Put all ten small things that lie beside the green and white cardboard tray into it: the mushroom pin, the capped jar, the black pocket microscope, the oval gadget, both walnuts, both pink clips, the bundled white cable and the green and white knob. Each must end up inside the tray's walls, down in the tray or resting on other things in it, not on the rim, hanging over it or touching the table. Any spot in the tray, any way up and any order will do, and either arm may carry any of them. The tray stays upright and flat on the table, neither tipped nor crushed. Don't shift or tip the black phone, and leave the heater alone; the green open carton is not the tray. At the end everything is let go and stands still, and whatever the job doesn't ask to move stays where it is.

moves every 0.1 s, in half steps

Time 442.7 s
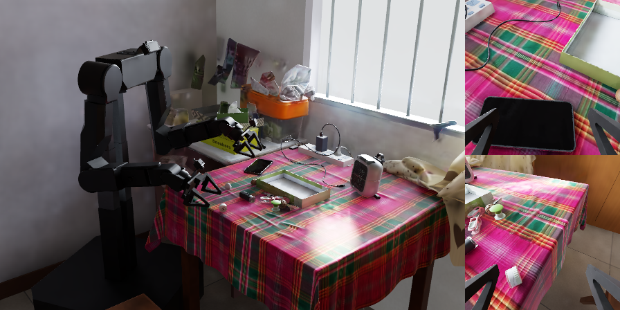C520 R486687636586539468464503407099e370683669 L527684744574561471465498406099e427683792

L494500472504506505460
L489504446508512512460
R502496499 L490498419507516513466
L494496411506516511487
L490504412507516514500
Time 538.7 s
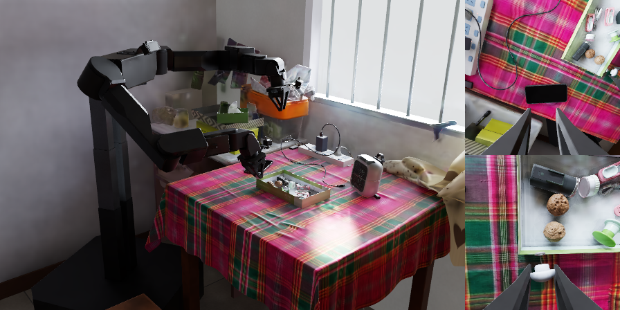C520 R527690692532594512560490421025e449639639 L550637744518598491454500411027e500587813

R564488483493518498490
R559486485495516498490
R562488482493518498490
R567494485493520498490
R568492488493518498490
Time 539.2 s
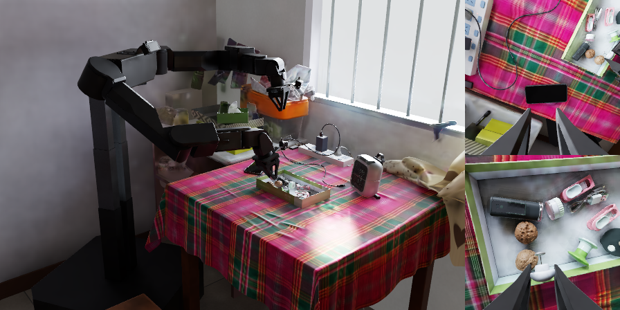C520 R541690691534594504549486414025e457635649 L550637744518598491454500411027e500587813

R557506486493518498490
R548514481493518498490
R530514483494514502490
R518514485494508502490
R514508486497504497490
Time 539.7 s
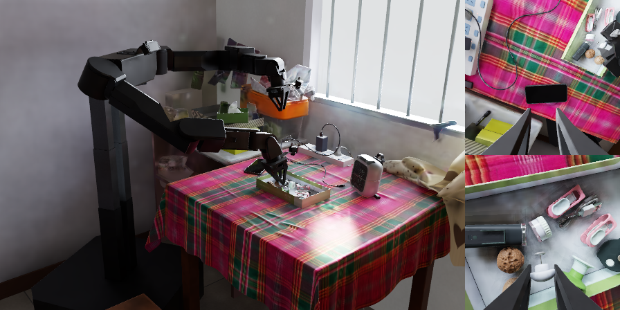C520 R548695690534594498540483410025e462632659 L550637744518598491454500411027e500587813

R510508488497504497490
R507508491
R507510495498504501490
R508508497
R507510495
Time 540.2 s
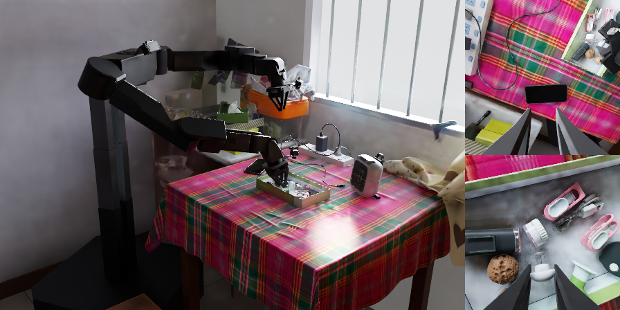C520 R549699690535594496538482409025e463631661 L550637744518598491454500411027e500587813

R506508494
R504502492
R505496496
R506494498
R506494498
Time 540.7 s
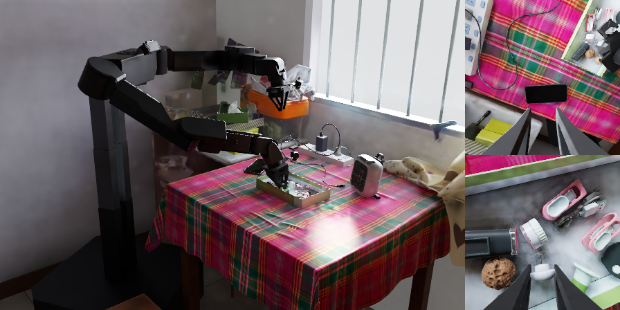C520 R549700689534594496538482409025e463631662 L550637744518598491454500411027e500587813

R506494498
R506492498
R502496499
R502496499
R502496499
R502496499
R502496499
R502496499
R502496499
R502496499
R502496499
hold
R502498499499502498514
R501498497499502498512
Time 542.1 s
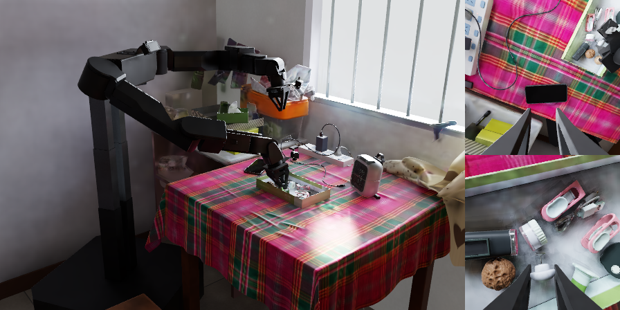C520 R549700689535594495537481409030e463631662 L550637744518598491454500411027e500587813

R500500500500500500511
hold
R499502496
R499502496
R499502496
R499468498
R500432500
